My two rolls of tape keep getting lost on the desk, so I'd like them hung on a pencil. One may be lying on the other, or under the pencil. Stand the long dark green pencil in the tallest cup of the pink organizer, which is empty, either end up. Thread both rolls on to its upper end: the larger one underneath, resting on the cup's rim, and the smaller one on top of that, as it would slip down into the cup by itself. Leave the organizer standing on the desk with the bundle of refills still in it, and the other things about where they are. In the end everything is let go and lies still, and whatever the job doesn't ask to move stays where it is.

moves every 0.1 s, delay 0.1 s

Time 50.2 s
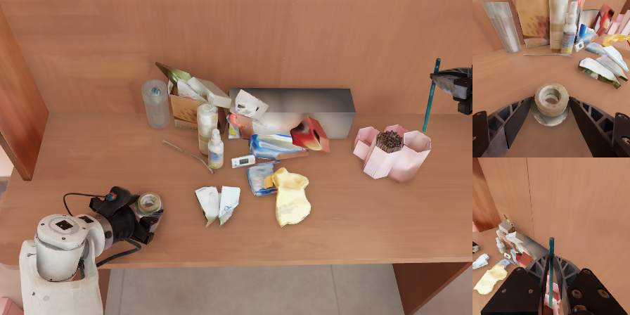C554 R600641402440539570575495566007e614619283 L464710371545558568583499445058e457682252

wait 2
L500500500500500500523
L500500500500500500523
L500500500500500500518
hold
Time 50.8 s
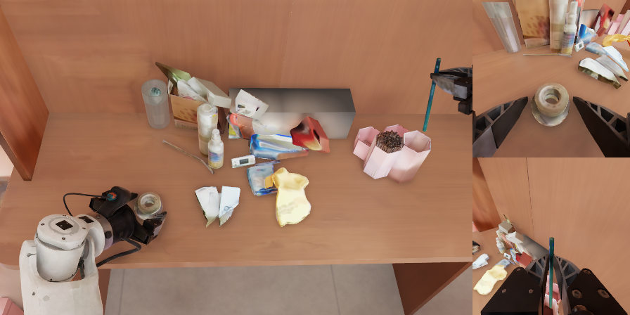C554 R600641403440539570575495566007e614619283 L464710371545558568583500445079e457682252

hold
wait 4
L498494496
L495488493
L491480489
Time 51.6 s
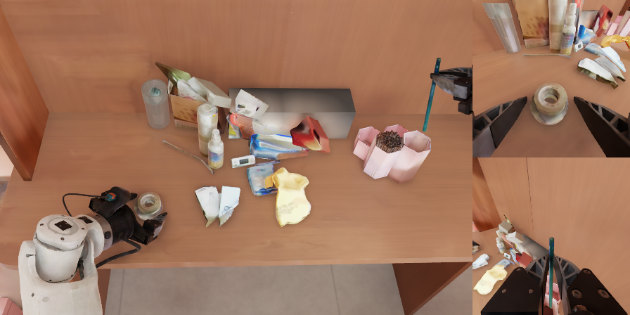C554 R600641402440539570575495566007e614619283 L464708369546558567583499445079e456682251

L490475487
R500508499 L485476487
R500516499 L480479488
R501527498499501501494 L474486491
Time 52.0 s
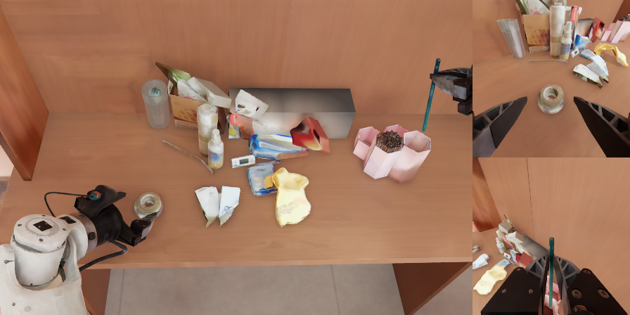C554 R600643403440539570575495567007e614620283 L458699364546558567583499445079e452682249

R501533497 L471490494
R501537496 L469493495
R501536497 L469493496e473498497
R501536497 L468494496e470497496
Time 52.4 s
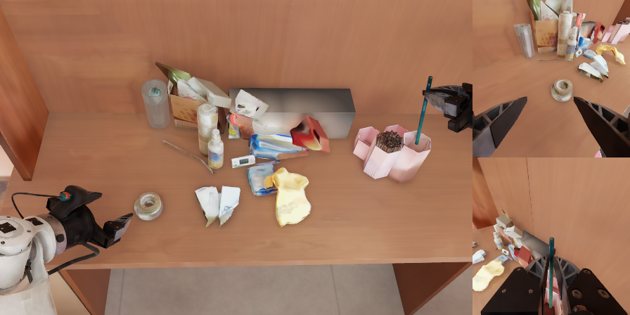C554 R600655402440538570575496566007e614623282 L447695362546557568583499444079e445682249

R500536497 L467496494
R500524498 L481498496
R500521498 L484498497
R501521499 L483497497e479495495
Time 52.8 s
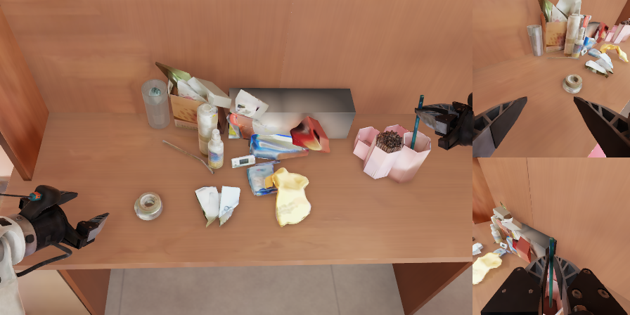C554 R600664401440539570575496566007e613626283 L438694360546558567583499445079e436681248

R501523498 L480496498e476494494
R499515498 L488501497
R499512498e498509499 L491500498
R501512499 L491499498
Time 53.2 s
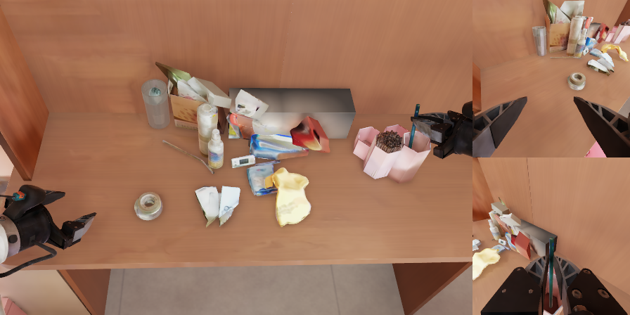C554 R601669401441538571575495566007e612628283 L432693360545558568583499445079e430679247

R499516498 L490498498e485495494
R499513498500500500494 L492498498e484494493
R499509498 L493502497
R501509499 L495501499
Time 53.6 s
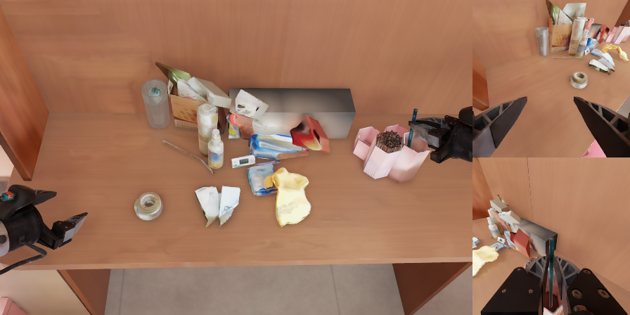C554 R600674400440539570575496566007e611630284 L428692359545558568583500445079e426678246

R500508499 L495500499
R500508499 L494499499
R500507499 L495498499e489495495
R500505499 L497499500e490496495
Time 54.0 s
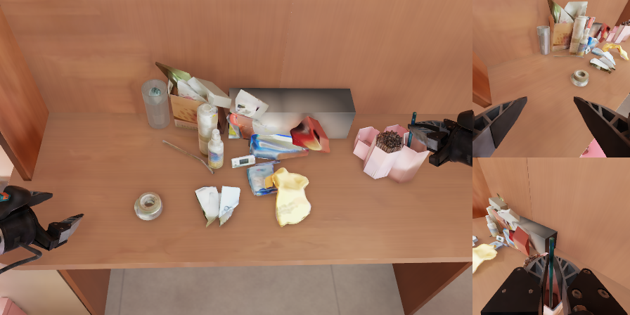C554 R601676401441538571575496565007e611631284 L426691359545557568584499445079e425677246

R499503499 L499502498
R499502499 L501502499
R499502499
R500502499
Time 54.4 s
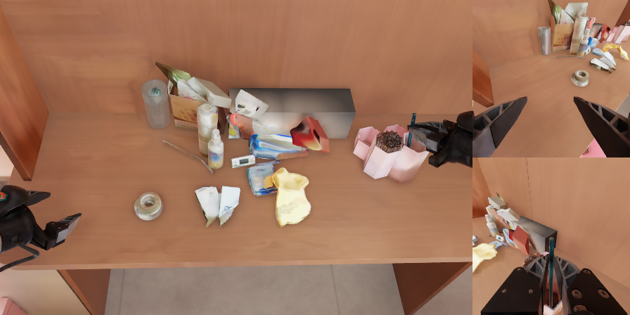C554 R601677400441539571575496566007e611631284 L426691359545558568583500445079e423677245

hold
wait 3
R500500500500500501522
R500500500500500501522
R500500500500501500515
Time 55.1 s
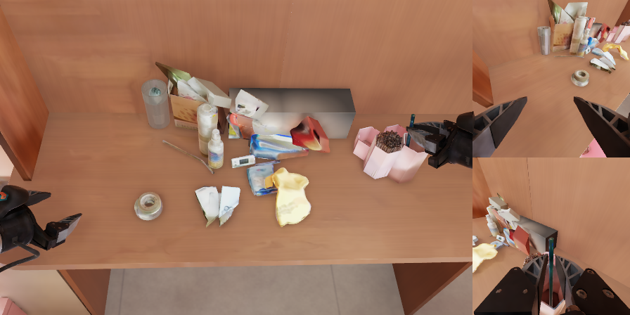C554 R601677400440538571575496566019e611632284 L426691359545558568583500445079e423676245

hold
hold
hold
hold
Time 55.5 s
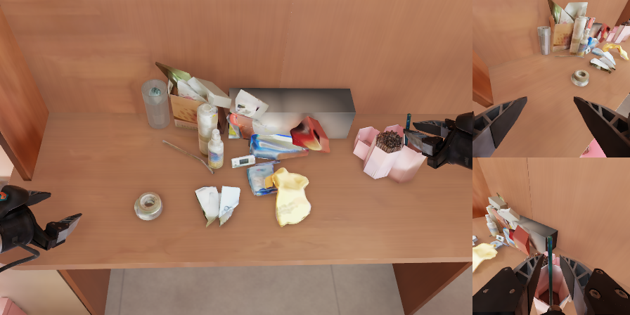C554 R600677400441538571576496565027e611631283 L426691359545558568583500445079e423676245

R506492494500500500540
R511485488500500500540
R518475482500500500536
R521470477500500499517
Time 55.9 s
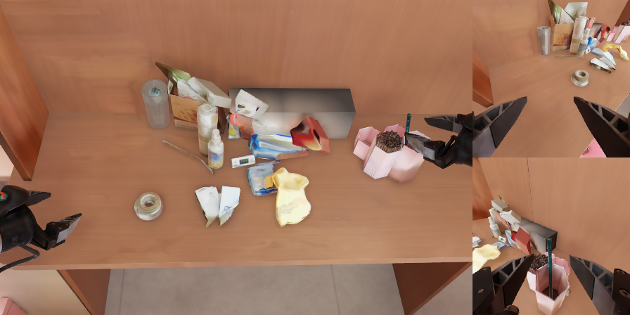C554 R603671396440538570575497566073e613629280 L426691359545558568583500445079e423676245

R516481486500501499507
R508495494
R499501499
R498501499
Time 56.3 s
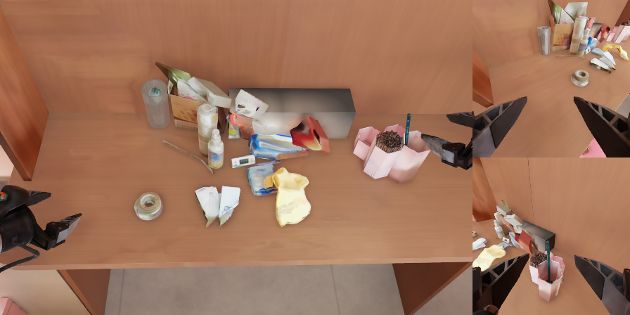C554 R608666392441538571576496565079e616626275 L426691359545558568583500445079e423676245

hold
hold
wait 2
R492500496
R485500492499501499500
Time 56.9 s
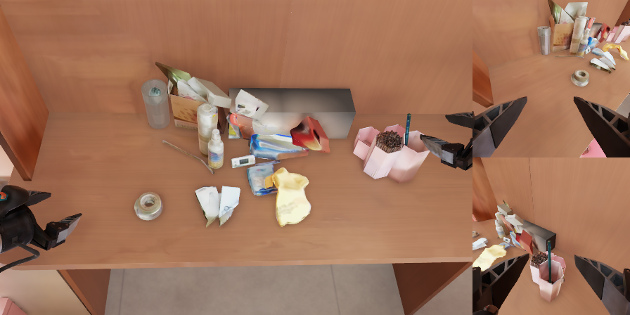C554 R606666392441538571576496565079e617625273 L426691359545558568583500445079e423676245

R477501486498502499500
R473501483498502499500
R471503481497502498500
R471503482497502498500
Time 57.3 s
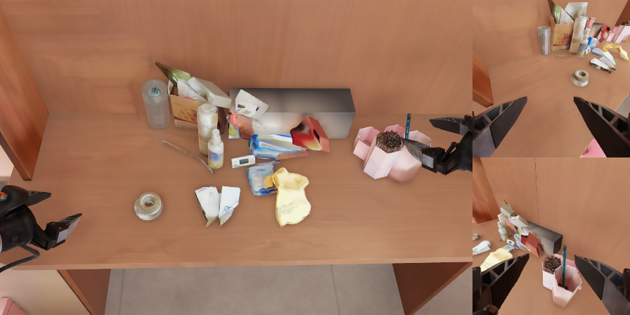C554 R595666387444540573579497562079e620620266 L426691359545558568583500445079e423676245

R470503483497502499500
R470503485497502499500
R468504486498502499500
R468504488498502499500
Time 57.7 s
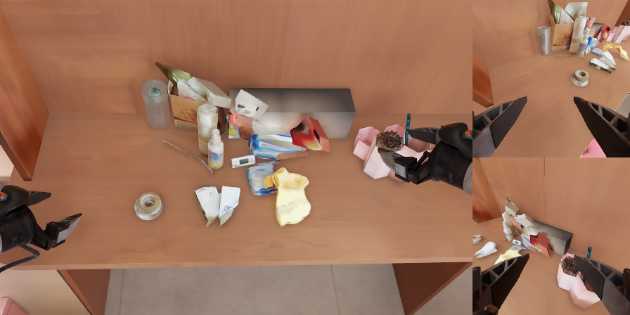C554 R582667382448543573581498559079e621616260 L426691359545558568583500445079e423676245

R467505488498501499500
R466504490498502499500
R466506491498502499500
R465505492499501499500
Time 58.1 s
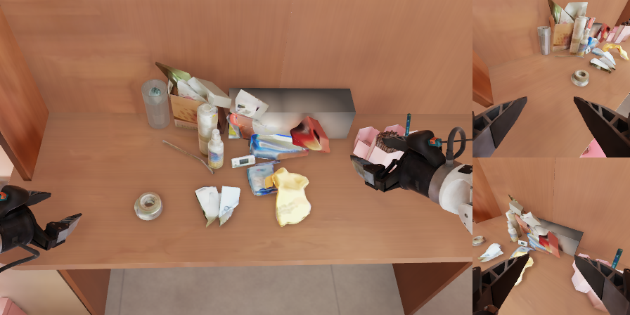C554 R569669379452547574583498555079e621615259 L426691359545558568583500445079e423676245

R464507492498501500500
R463507493498501500500
R463507494498501500500
R462506494498501500500
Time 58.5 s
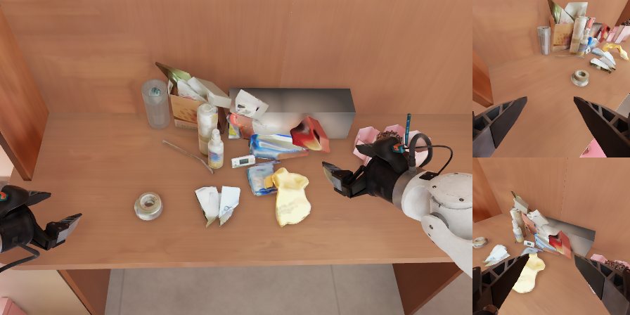C554 R556672376455550574585499553079e621619262 L426691359545558568583500445079e423676245

R462506493498501500500
R461505493499501500500
R461505494499501500500e491527514
R461505494498501501500e489530515
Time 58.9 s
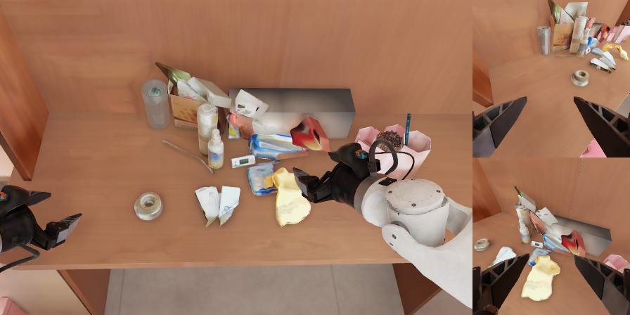C554 R542674375459552575587498550079e618626268 L426691359545558568583500445079e423676245

R460512491497502501500
R460510491497501500500
R459505493498500501500
R461503494499501501500
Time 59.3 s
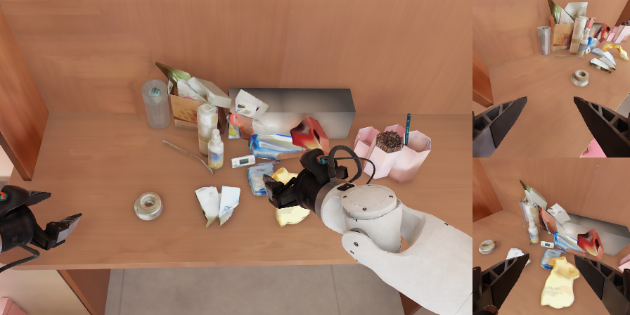C554 R529679372462555574589499546079e613637275 L426691359545558568583500445079e423676245

R460503494499501501500
R459503494499501501500
R460503495499501501500
R460503495499501501500e468530516
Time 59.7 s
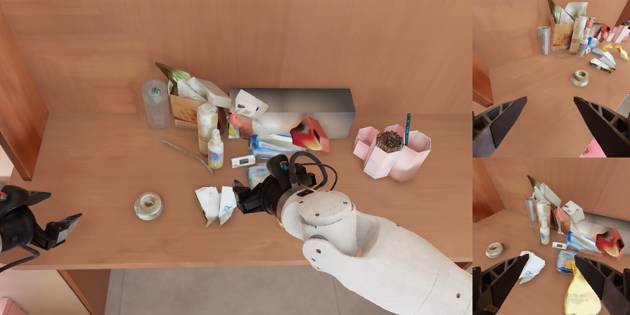C554 R514681370464557574590500544079e604647282 L426691359545558568583500445079e423676245

R462504495498502500500e465530515
R460507493497502501500
R460506493498501501500
R461506494498501500500
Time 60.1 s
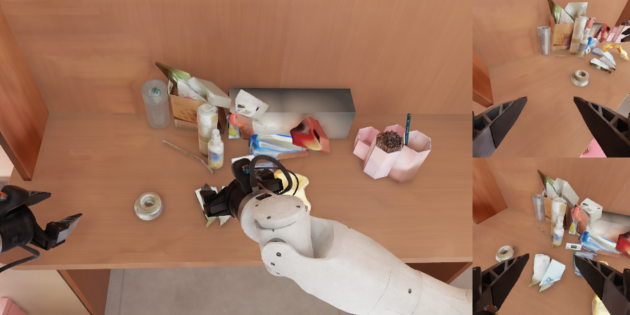C554 R500684368468559574592500540079e591657289 L426691359545558568583500445079e423676245

R462505495498502500500
R461503495
R461505494499501501500e460518505
R463506495499502500500e459517502
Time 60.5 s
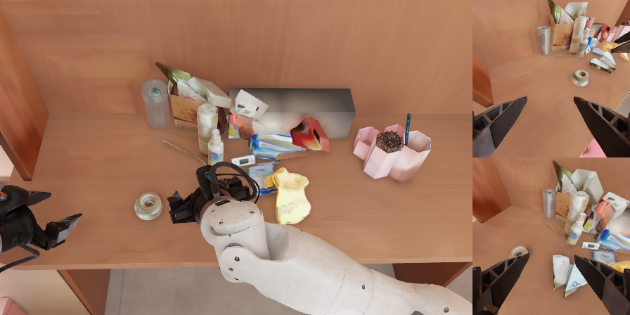C554 R487687367471561574593499537079e577663293 L426691359545558568583500445079e423676245

R463513493497502500500
R465515494
R471516495499502500500
R478516496e476508495
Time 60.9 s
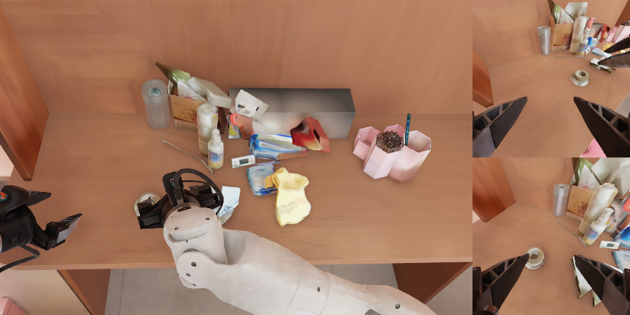C554 R474693365473563573594499535079e564667293 L426691359545558568583500445079e423676245

R482514497
R489509497
R492507499499501500500
R493508500
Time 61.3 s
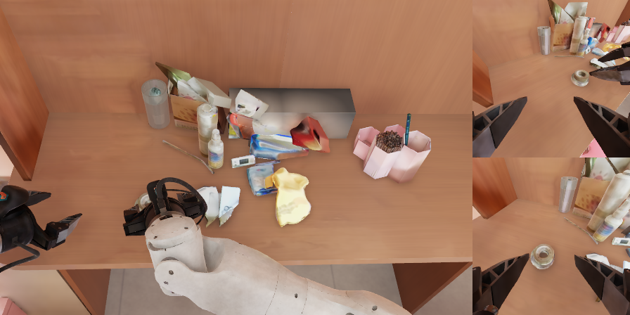C554 R469697364474564573594499534079e558669293 L426691359545558568583500445079e423676245

R493509499
R494507499
R495506500
R495505500
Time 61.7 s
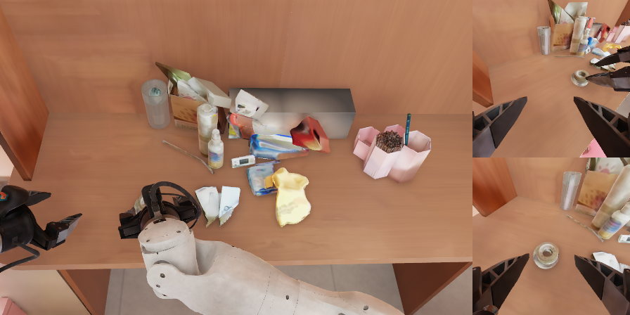C554 R467700364474564572594499534079e556670292 L426691359545558568583500445079e423676245

R495505500e493504495
R495505500499501500500e493504495
R496506499
R498502500
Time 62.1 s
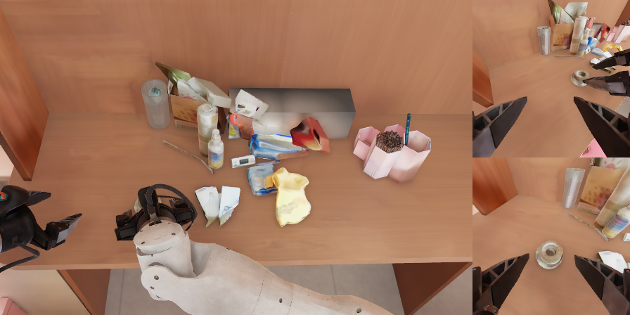C554 R465702363475565572594499533079e554670291 L426691359545558568583500445079e423676245

hold
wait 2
R498506505
R496511509
R497508507
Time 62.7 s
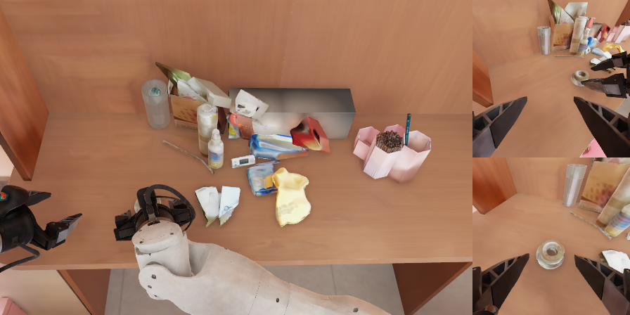C554 R464705365475565572594500533079e553670291 L426691359545558568583500445079e423676245

R497504506
R496505507
R497505507
R497503506501500501500
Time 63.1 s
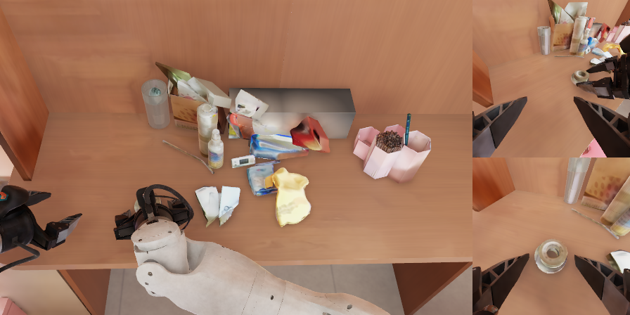C554 R463708367475565572594500533079e552670292 L426691359545558568583500445079e423676245

R497503505
R498504505
R498503506
R498502506
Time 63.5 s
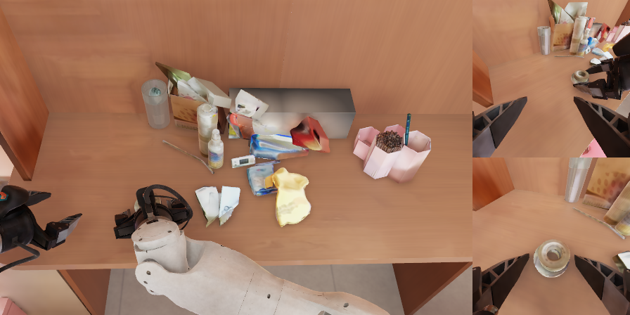C554 R463710368475565572594500533079e551670292 L426691359545558568583500445079e423676245

R499500504501500500460
R500500502501500500460
R500500501500500500460
R500500501500500500460
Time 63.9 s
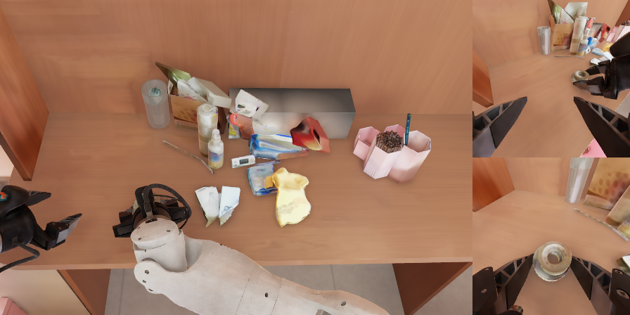C554 R462710369474564572594500533059e550669293 L426691359545558568583500445079e423676245

R501500501500500500460
R501500502500500500460
hold
hold
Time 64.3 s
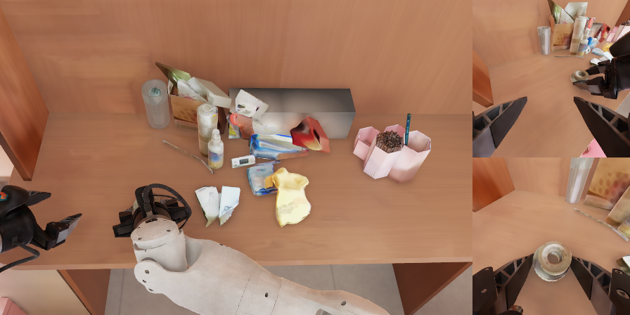C554 R462710369474564572594501533059e550669293 L426691359545558568583500445079e423676245

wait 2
R500493500
R501487500
R504478501
R507472501
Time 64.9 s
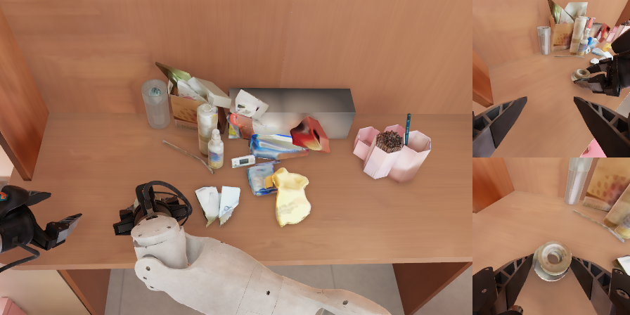C554 R463706369475565572594500533059e552669293 L426691359545558568583500445079e423676245

R516473503
R522477503501499500490
R529481504
R531482504501499500490e526501494
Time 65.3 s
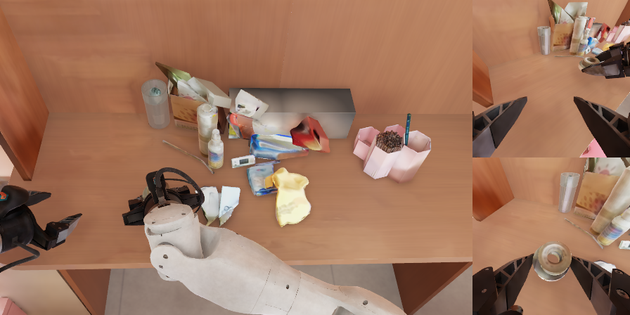C554 R471697370474565572594500534059e558668293 L426691359545558568583500445079e423676245

R532484504e527501493
R532488502500499500490
R532488502
R534488504500499500490
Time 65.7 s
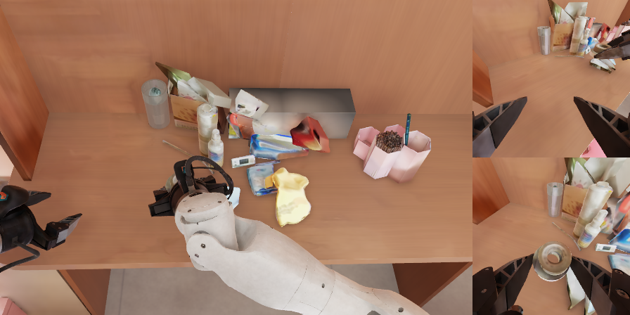C554 R484691372473564572594500535059e569667292 L426691359545558568583500445079e423676245

R533490503
R535491503501499500490
R534492502e535485495
R536493503500499499490e535482496
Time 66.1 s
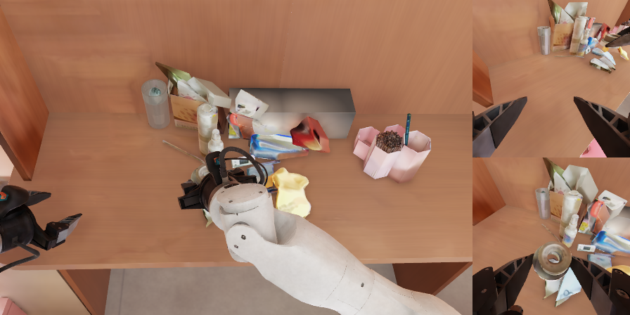C554 R497687372470564571593502537059e581663289 L426691359545558568583500445079e423676245

R536491505
R537491506501499499490
R536493504
R537494503501499499490
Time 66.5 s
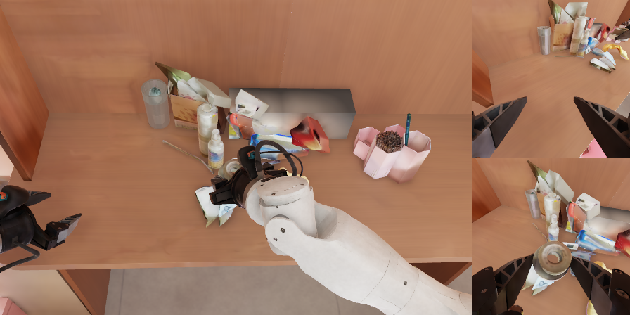C554 R511683374469564571592501539059e594656286 L426691359545558568583500445079e423676245

R535495502
R537495503500499499490
R536495503e527474487
R537495503e525473487
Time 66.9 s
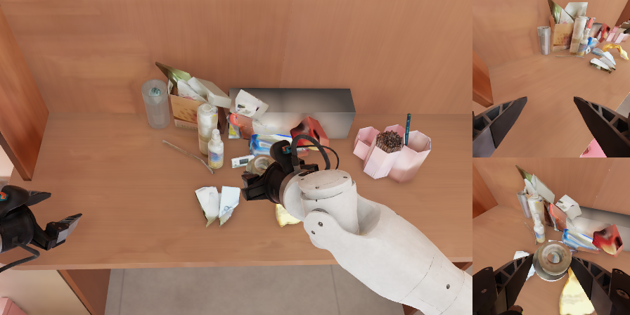C554 R524682375467564569591502541059e604648280 L426691359545558568583500445079e423676245

R537492504501499498490
R536491505
R537492506501500499490
R537494505
